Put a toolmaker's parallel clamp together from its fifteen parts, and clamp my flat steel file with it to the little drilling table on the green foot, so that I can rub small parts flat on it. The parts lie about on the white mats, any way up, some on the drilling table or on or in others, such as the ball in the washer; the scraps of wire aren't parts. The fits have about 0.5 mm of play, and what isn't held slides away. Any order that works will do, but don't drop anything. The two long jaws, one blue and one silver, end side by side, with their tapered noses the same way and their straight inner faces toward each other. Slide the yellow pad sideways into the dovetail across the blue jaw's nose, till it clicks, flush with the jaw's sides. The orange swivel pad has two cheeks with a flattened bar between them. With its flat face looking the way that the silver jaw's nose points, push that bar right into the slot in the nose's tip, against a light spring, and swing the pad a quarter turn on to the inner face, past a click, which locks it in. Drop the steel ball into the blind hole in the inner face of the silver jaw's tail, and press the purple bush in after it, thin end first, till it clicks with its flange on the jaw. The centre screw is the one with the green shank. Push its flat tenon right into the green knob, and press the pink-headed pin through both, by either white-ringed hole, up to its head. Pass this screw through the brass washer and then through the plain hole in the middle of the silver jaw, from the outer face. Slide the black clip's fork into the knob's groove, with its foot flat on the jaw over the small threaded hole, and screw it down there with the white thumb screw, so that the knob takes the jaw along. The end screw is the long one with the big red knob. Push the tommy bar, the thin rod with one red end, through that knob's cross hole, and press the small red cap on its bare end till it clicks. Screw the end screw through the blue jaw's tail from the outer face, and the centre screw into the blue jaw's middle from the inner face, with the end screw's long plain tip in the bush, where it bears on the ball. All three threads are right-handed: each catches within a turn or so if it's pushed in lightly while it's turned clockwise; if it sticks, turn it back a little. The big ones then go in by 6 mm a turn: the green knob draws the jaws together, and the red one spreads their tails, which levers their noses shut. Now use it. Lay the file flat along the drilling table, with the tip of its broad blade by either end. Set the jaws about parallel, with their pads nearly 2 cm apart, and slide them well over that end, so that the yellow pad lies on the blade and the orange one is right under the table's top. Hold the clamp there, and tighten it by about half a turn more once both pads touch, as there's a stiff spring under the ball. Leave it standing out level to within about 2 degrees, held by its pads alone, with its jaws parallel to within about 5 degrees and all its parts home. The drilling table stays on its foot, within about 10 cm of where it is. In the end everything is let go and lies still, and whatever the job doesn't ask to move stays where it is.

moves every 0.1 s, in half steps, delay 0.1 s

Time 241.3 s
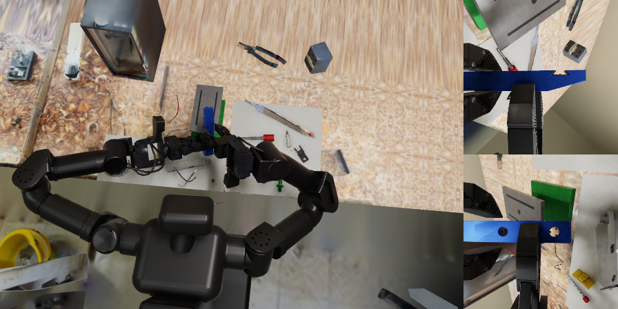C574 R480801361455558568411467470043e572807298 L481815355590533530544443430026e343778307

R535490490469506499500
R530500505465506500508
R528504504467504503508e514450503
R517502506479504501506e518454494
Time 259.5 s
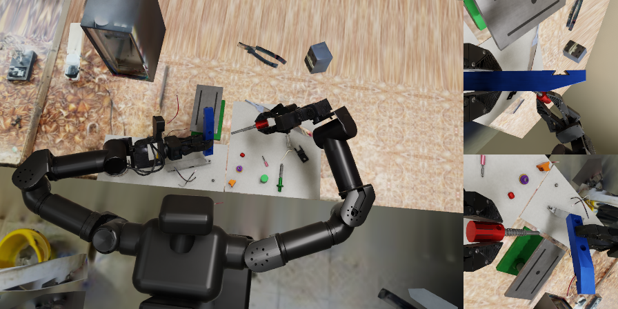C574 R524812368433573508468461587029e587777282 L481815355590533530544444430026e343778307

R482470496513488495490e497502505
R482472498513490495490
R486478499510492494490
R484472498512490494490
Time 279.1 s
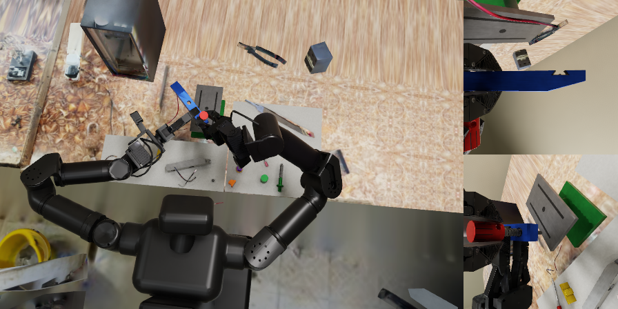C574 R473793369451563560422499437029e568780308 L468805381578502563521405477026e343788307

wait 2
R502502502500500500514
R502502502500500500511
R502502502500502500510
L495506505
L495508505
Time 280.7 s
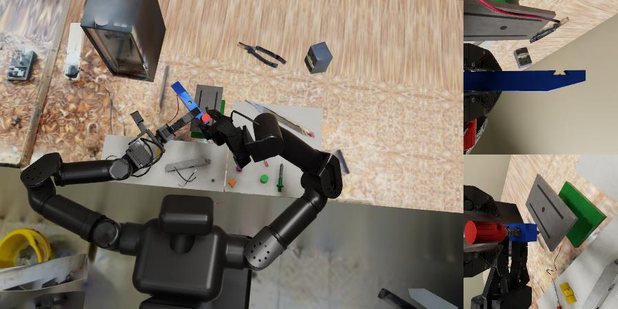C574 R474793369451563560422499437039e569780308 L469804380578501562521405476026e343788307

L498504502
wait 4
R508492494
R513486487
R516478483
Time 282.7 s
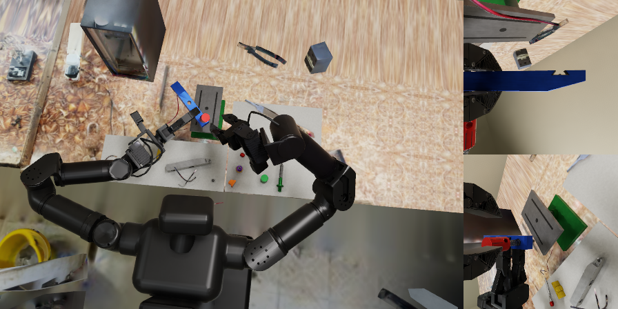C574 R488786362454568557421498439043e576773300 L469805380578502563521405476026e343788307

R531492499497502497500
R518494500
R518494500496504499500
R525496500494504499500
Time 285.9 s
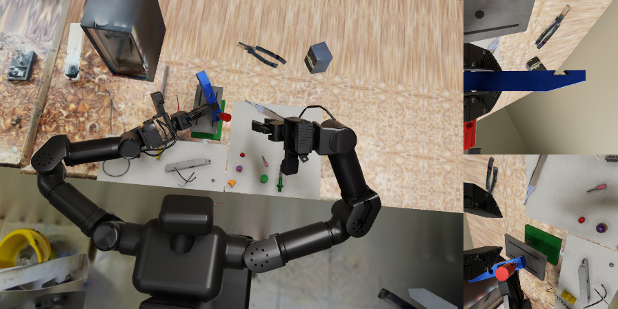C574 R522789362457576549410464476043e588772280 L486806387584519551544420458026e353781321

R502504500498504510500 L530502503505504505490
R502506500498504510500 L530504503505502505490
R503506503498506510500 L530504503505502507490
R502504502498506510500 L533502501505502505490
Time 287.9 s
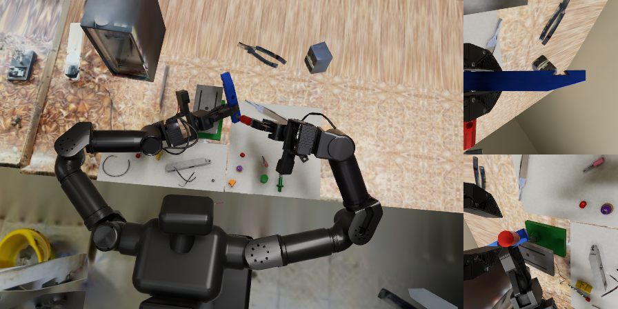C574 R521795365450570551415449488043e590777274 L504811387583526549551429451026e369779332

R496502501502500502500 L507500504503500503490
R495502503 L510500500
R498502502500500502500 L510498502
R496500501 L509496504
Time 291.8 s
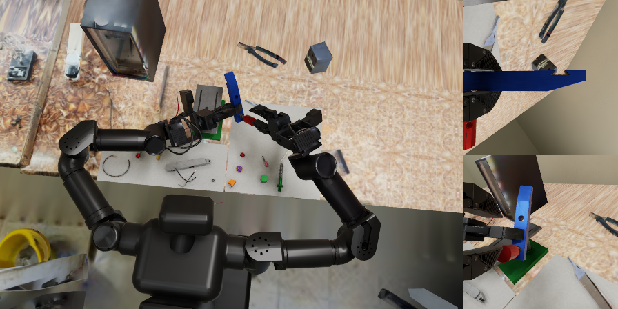C574 R519792368446565554530575441043e593780263 L507811388583527549552431450026e372778334

R508518494502496492500
hold
hold
hold
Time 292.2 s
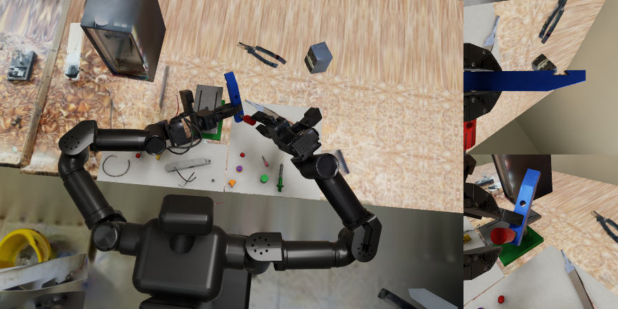C574 R520796366449568552541573445043e593780261 L507811388583527549552431450026e372778334

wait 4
R498508502
R495514503
R493516503502500502500
R493514503
R496512501
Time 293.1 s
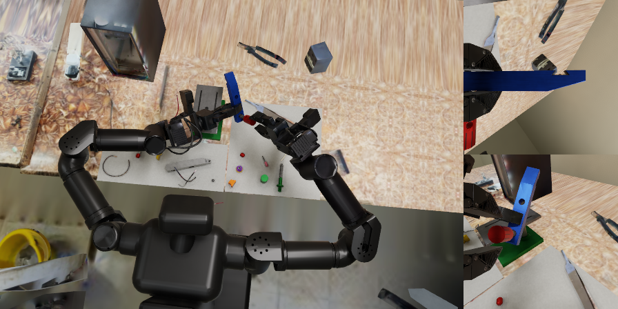C574 R519799367449567553541574446043e593781261 L507811388583527549552431450026e372778334

R493508503
R493508505
R491508504
R493506505
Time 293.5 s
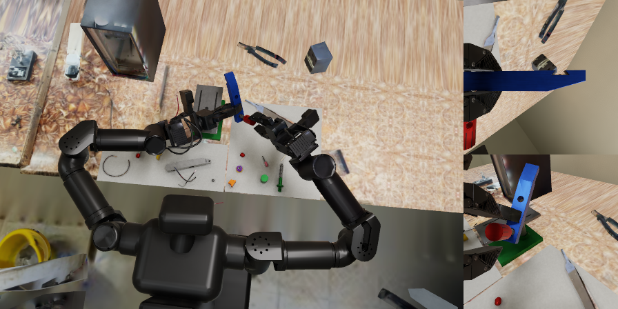C574 R519801368449567553541574446043e593781261 L507811388583527549552431450026e372778334

R491506504
R493506505
R493504503
R493504503
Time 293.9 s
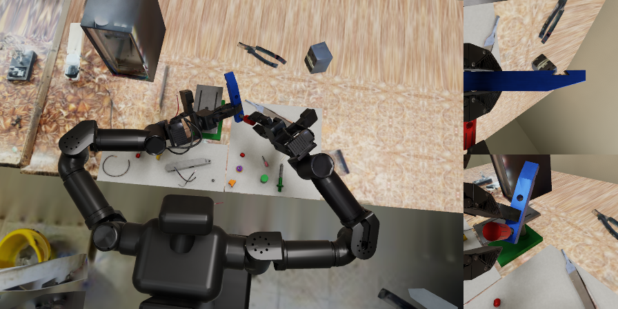C574 R518802368449568553541574446043e593782262 L507811388583527549552431450026e372778334

R493504503
R493506505
R493506505
R493506505
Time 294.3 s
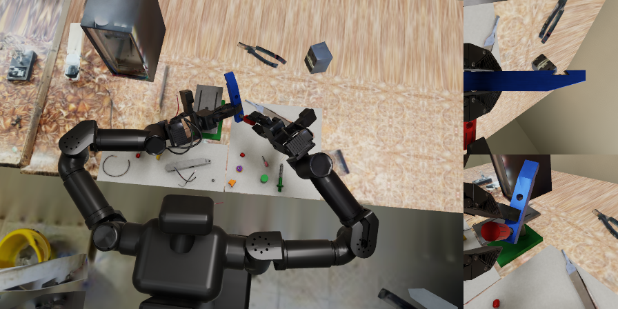C574 R517803369449568553541574446043e593782263 L507811388583527549552431450026e372778334

R495504505
R493504505
R495502503
hold
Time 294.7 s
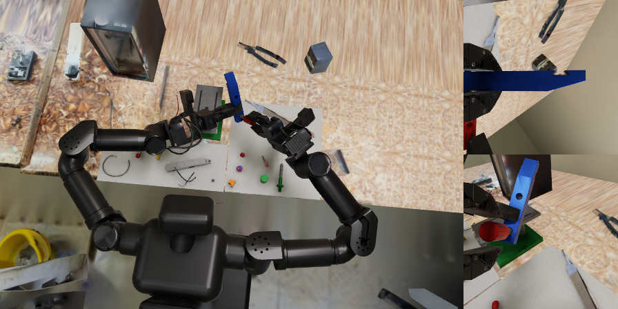C574 R516804370449568553541573446043e593783264 L507811388583527549552431450026e372778334

hold
hold
R500500502502500500460
R500500502502500500460
R500502498500500500466
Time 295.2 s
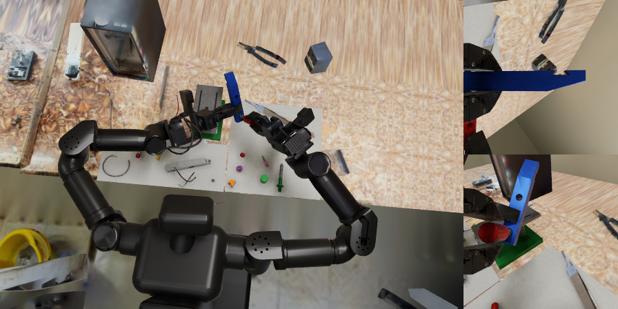C574 R516804370448567554540574446032e593783264 L507811388583527549552431450026e372778334

R500502498498500500471
R500502498498500500471
R500502498500500500471
hold
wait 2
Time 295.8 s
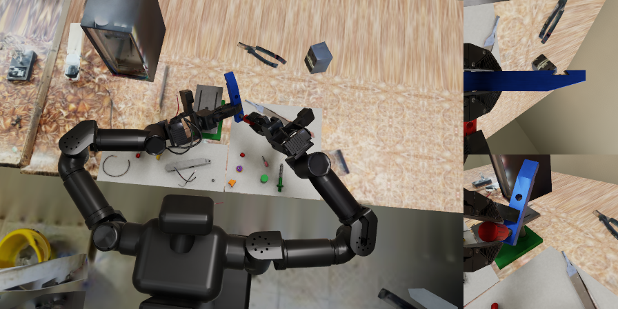C574 R516804370448567554540574446030e593783264 L507811388583527549552431450026e372778334

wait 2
R498502500
R498502500476530523490
R498504500452560548490
R498502500444570555490
R498500500444572555490
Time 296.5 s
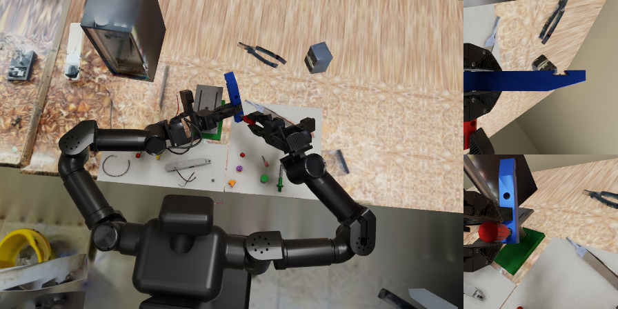C574 R516804370448567553504564423030e592783266 L507812388583527549552431450026e372778334

R498496502444572555490
R496496501444572555490 L500496500
R498494502446572555490 L500496500
R498494502443574559490 L500496500
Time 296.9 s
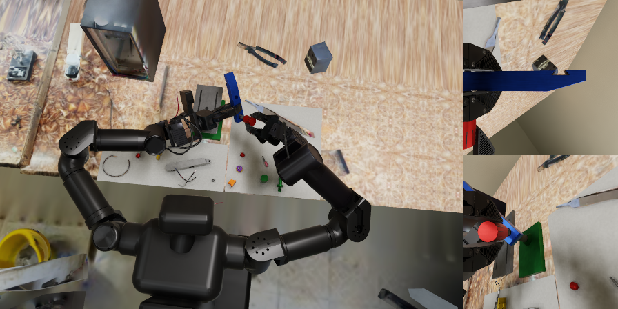C574 R515805370449567553444521420030e589784278 L507812388583527549552431450026e372779334

R500496500435580567490e495486513
R502498498425594577490e512476476 L503498495
R507498495412608587490e521482452 L506496493
R512500492400618596490e527492434 L509498490
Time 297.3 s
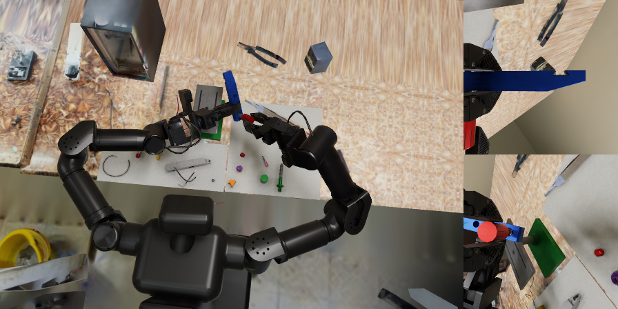C574 R514804372448564556420486442030e587785282 L506812389582527550553431451026e372779334

R517506489388626602490e528500424 L509498490
R525518489384626603490e527502420 L509504488
R522530483387616597490e521500425 L507514485499504504490
R515534479395608589490e516498438 L507520485499504506490
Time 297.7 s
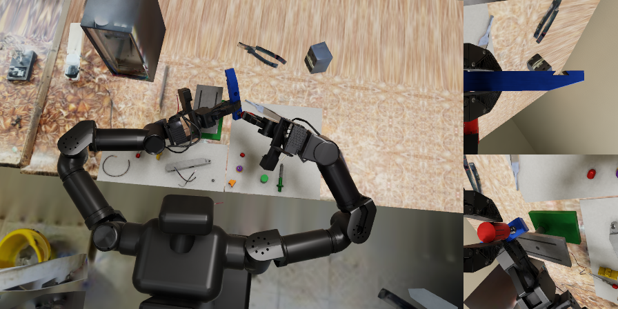C574 R514800373448563558428431510031e591785273 L506808390583524551551431450026e372778334

R511532480405602583490e510496457 L505520487497504505490
R508528483412598580490e505498479 L505518489
R506522485417598577490e499500504 L504514491
R505518489419598576490 L502512492
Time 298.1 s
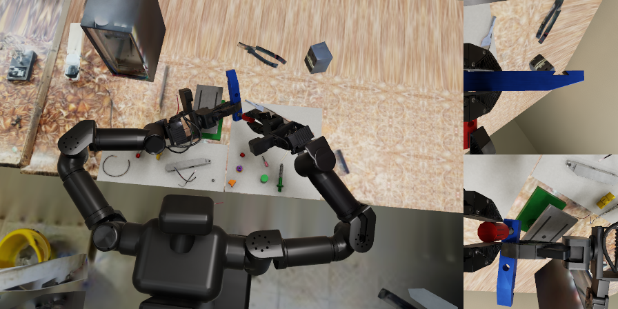C574 R515802372447565554489431572030e592785268 L506810389583526550552431449026e372778334

R503516488421596574490 L502512492
R502512490422596570490e469536589 L504510491
R504508491423592568490e455550607 L504506491
R504504491425590569490e472522567 L504506491
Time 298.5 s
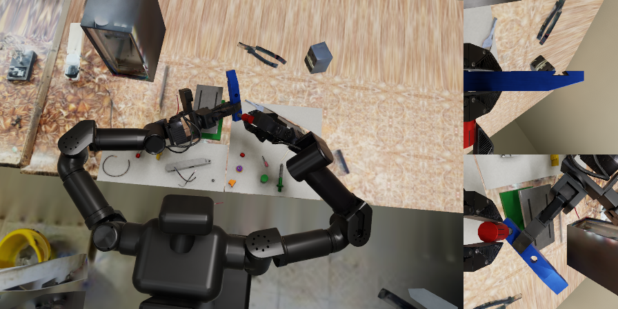C574 R514804372447565554555477581029e590787274 L506810389582527550553431450026e372778334

R507506487419594574490e494494517 L507506489
R510504484409604582490e508486481 L507504485
R516502483421586566490 L510504484
R522502485435568551490e508490481 L510504484
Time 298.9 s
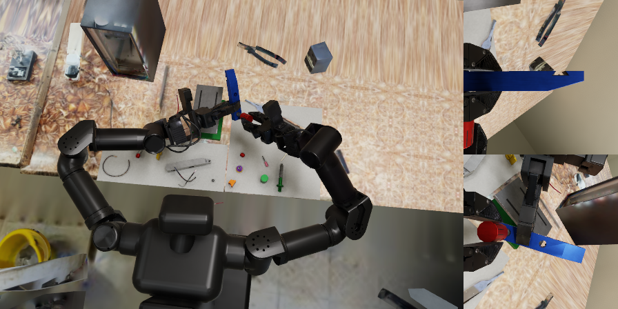C574 R513805373447563557580516558029e588788279 L506811390582527550553431450026e372778334

R522504485451546534490e505494489 L509504486
R516506491472522514490 L504506491
R508506500491506502490 L498506502
R505504503 L495504505
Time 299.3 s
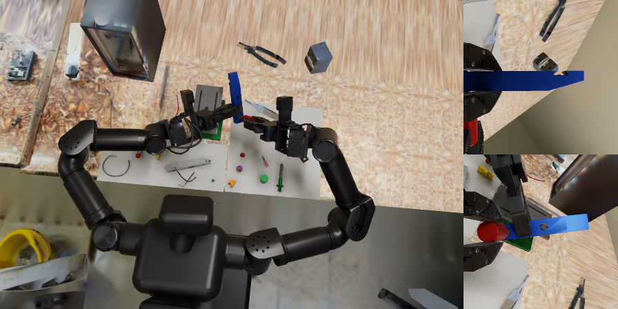C574 R514804371447567553585543530029e589787277 L508811387584527548551431449026e372778334

R506504501 L495504505
R506504501 L495504505
R506504501 L495504505
R505504503 L495504505
R505504503 L497504505
R506504501500500498514 L497502505
R506504501500500498511 L497502505
R505502503500502498510 L497502505
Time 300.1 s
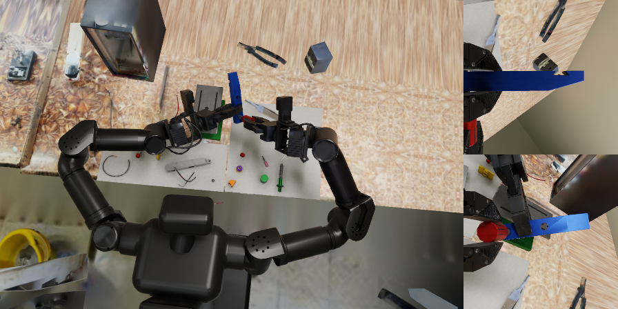C574 R515805371448567553585543530033e589787277 L507811388583527548552431449026e372778334

R502498502
L500504498
R500496502 L500504498
R500496502 L500504498
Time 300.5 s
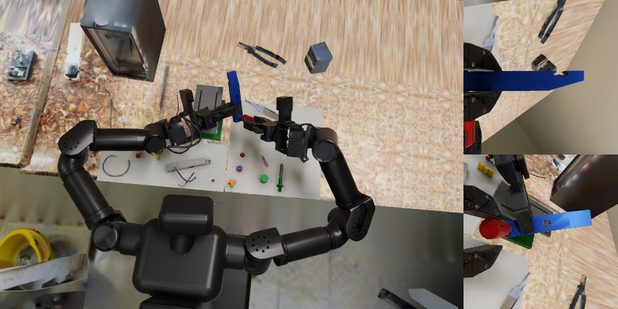C574 R515805371449568553586542529039e589787277 L507811388583527549552431449026e372778334

R498496502
R498496502
R500496502
R498496502
R498496502
R498496502
R498496502
R498496502
R498496502
R498496500
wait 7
R508492494
R511484486
R516480483504500499500
R516482483
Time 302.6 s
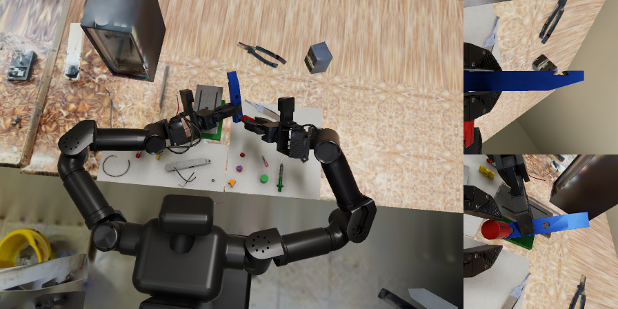C574 R516803369448567553586542530039e590786275 L507811388583527549552431449026e372778334

R517484481
R515484481
R516482483502502498500
R510488490
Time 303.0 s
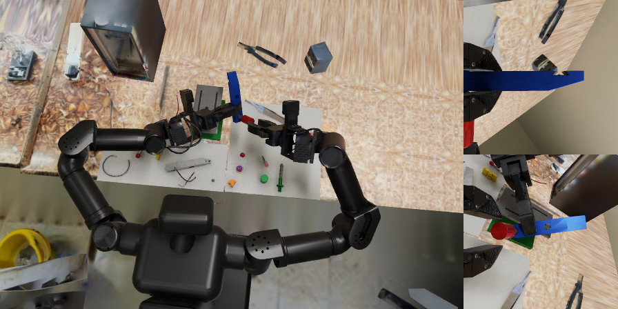C574 R519799365449566554586542530039e591784271 L507811388583527549552431449026e372778334

R504496491506500499500 L489494502497498503490
R502502490511500498500 L481488504496496507490
R503506486511500498500 L474476506496496507490
R502508484511500498500 L474474506496498507490
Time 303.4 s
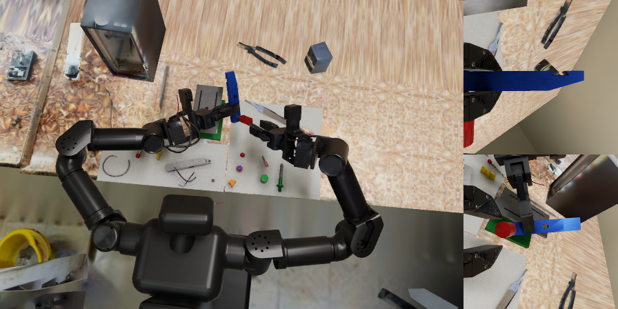C574 R520798364449563559586539532039e593782265 L504811388581532549556432452026e370776333

R504508484511500496500 L473474508496498509490
R504510482511500496500 L473474510498496510490
R503508486507500497500 L479474512499496506490
R503512488507500497509 L478482507497498505490
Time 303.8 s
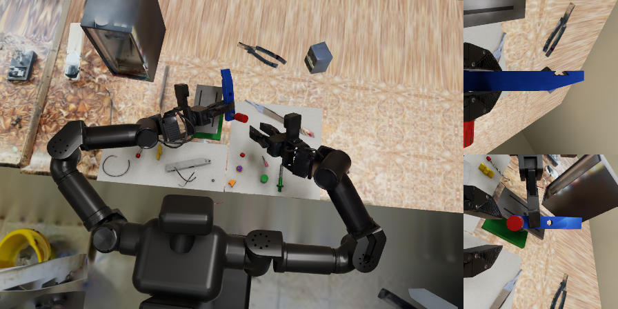C574 R520798361450558564586535536039e594778254 L499808389578539549561434456026e368772331

R500508490511498498509 L472486504496498507490
R501514486509498496506 L468484507498496508490
R503516486509498496500 L470484507496496507490
R501514486509498496500 L470486505496496509490
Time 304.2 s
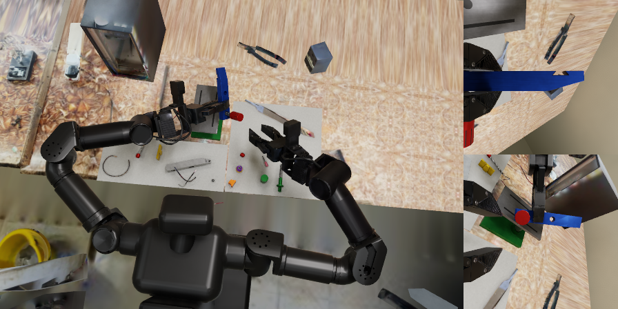C574 R520798359450554568586531540047e593773245 L494807389575546548565436459026e365769329

R503514486509498498500 L470484507496496509490
R500512490506498499500 L478484507499498506490
R502512490505498497500 L476486505499498506490
R500510490507496497500 L471492502496496507490
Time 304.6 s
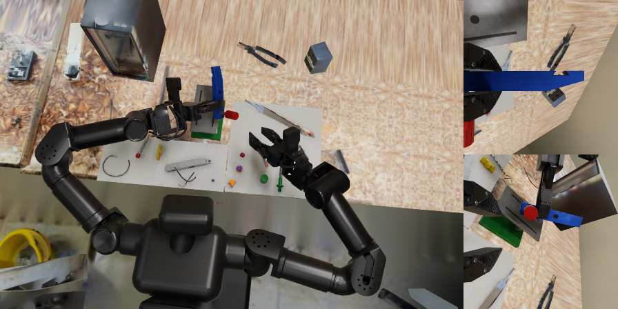C574 R520800357449550570586527543047e592769238 L489806389571552547569439462026e363766327

R500508490509496498500 L469488503496496507490
R502510490509496498500 L469488501496498507490
R500510490509496498500 L469488503496498507490
R500512490509498498500 L469488503496496507490
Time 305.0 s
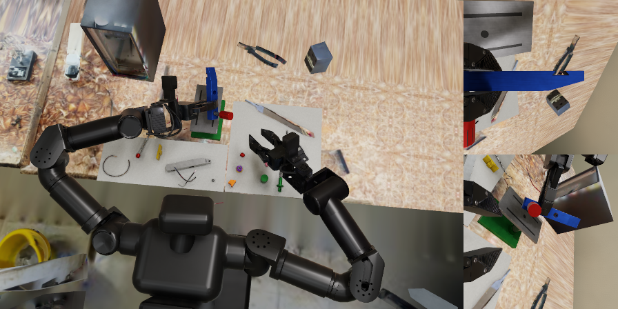C574 R520801356448545572585522548047e590766233 L483806389567558546574442465026e361764325

R500512490509496498500 L469490503496496509490
R500512490507496497500 L469492499496498507490
R502510492507496497500 L469492499496498507490
R500510492507494497500 L467494499496498507490
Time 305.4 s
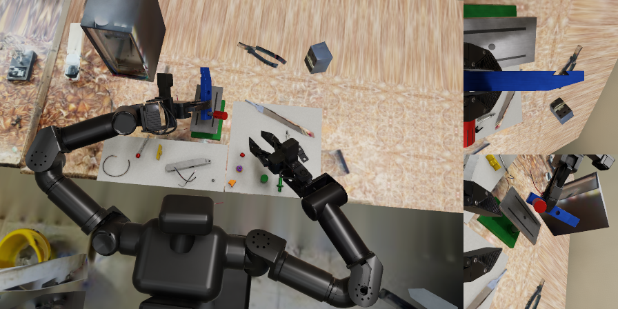C574 R520802354447542574584517551047e589765229 L477806388563564544577445469026e359762323

R500510492507494497500 L469494499496498507490
R500510492507496497500e492488488 L467496499496496507490
R500510492507496497500e492488488 L467498499496496507490
R500516490507494497500 L468498497496498509490
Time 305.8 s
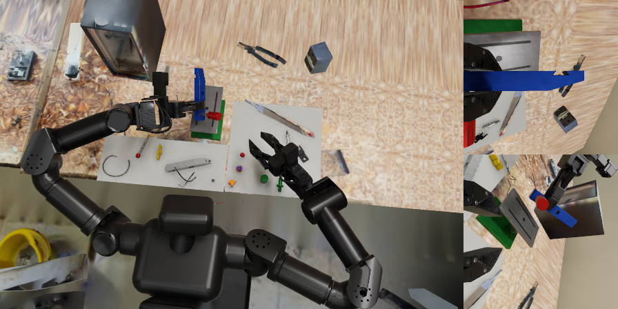C574 R520802353445538574582511556047e588764226 L471805387559568543581449471026e358761321

R502514492504496499500 L474498498496498507490
R502514492502496498500 L474496498497498505490e491508496
R499512494505494497500 L470500495495498505490e489510493
R499512494507494497500 L470500495495498505490
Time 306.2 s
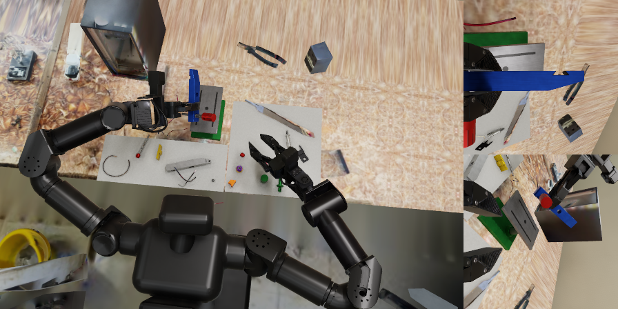C574 R520804351442535574580507559047e587763225 L466805386555573541584452473026e356761319

R502514492504494499500 L468502495496500507490
R502514492504494499500 L468500495496500507490
R503514495505494497500 L468500495494498507490
R503514495505494497500 L468500495496498507490
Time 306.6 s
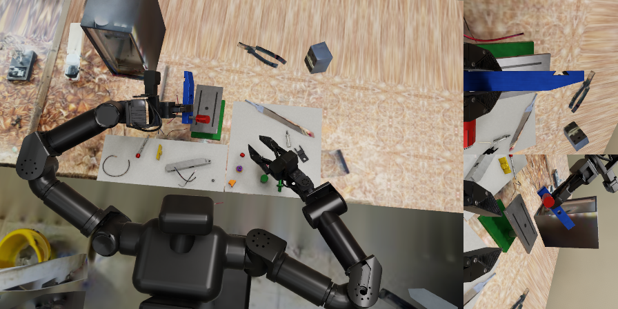C574 R519805350439532572577502564047e587764224 L460806384551577538586455475026e354761318

R505512497504494499500 L474500496497498505490
R503514495502494498500 L475502494497498505490
R503514495503494497500 L473504492497498505490
R501514496505492497500 L471504491496500507490
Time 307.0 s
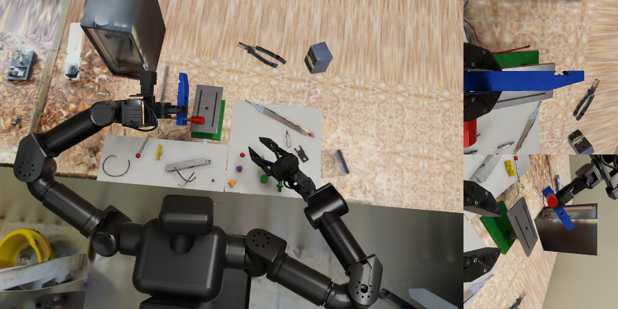C574 R519807349436531571574498567047e587764225 L455807382547580537588458477026e353761316

R501514496505492497500 L470504489496500507490
R501516496502492498500 L469502493497500505490e491512494
R501514494502492498500 L469502491495500505490e491512494
R501514494505494497500 L473504492495498505490
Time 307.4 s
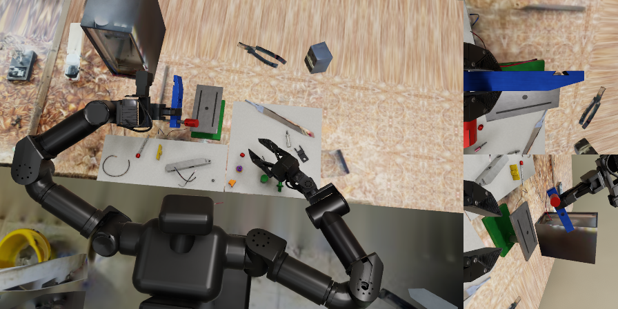C574 R519809348433530568569493572047e588765226 L449808380544583534590462477026e352761315

R501514496505494497500 L477504493497498505490
R501514496502492498500 L476504490497500505490
R501516496500492498500 L474506488496500507490
R501516496501492496500 L471506491496500507490
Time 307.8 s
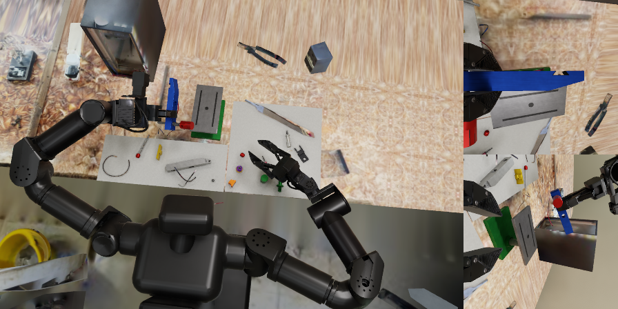C574 R519810347430529565565489575047e588766227 L445809378540586532591465479026e350762314

R501516496503492497500 L472506489497500505490
R500516498502492498500 L470506489497500505490
R501516496500490498500 L470508487497500505490
R501516496503490497500 L472508487495500505490
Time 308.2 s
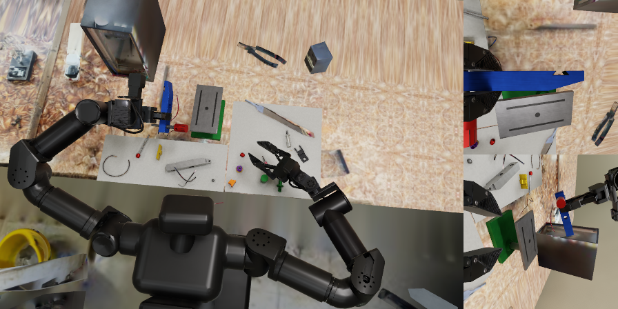C574 R519813346426529561560486579047e589767228 L439810376536588530593469479026e349763312

R500514498503494497500 L476506490497500505490
R499516496500494498500 L477506493497500505490
R499516496498490498500 L474508490497500505490
R500518498498490498500 L472508487497500505490
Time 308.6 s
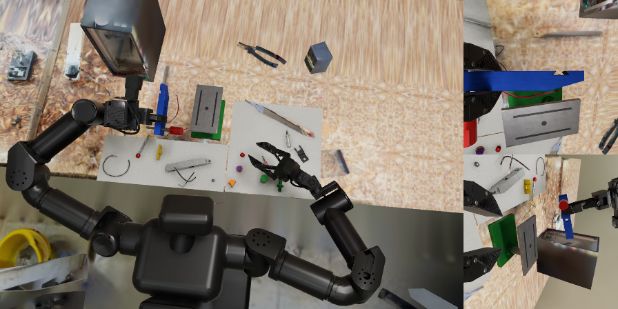C574 R518815345423529557555483582047e590769230 L435812374533590527594472480026e348763311

R502516498501492496500 L472508487497500505490
R501514496501490496500 L475510486497502505490
R501516496501490496500 L473510485496502507490
R500516498500490498500 L473510485496500507490
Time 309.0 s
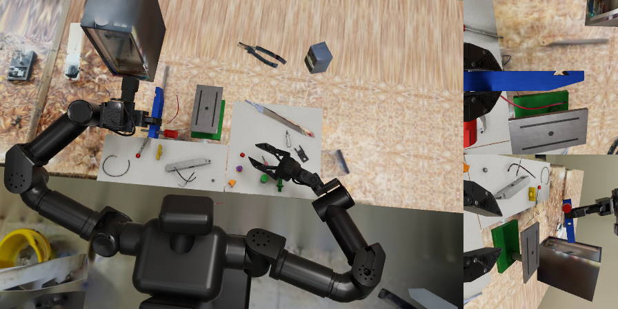C574 R518817344420531552548481586047e591771233 L429814372530592525595475480026e346764309

R500514498500492498500 L478504489
R500516498498492498500 L478502489497502503490e503448476
R498516498498492498500 L474504488497502505490e503450476
R498516500498490498500 L464500494500500510490
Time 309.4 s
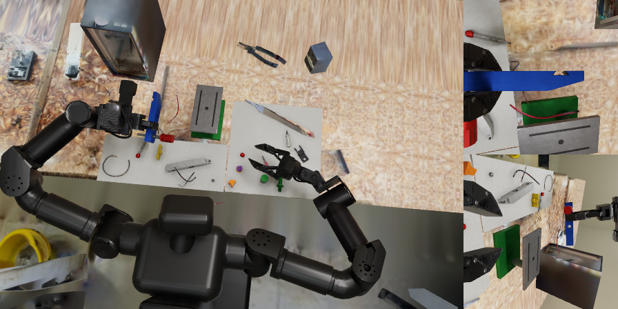C574 R518819344418532547542480588047e592773235 L425816368528594521595477479026e345759305

R498516498498490498500 L473502492499500506490
R500516500499490496500 L474510488497500505490
R500516498499490496500 L474510488497502505490
R500516500498490498500 L475510486497502505490
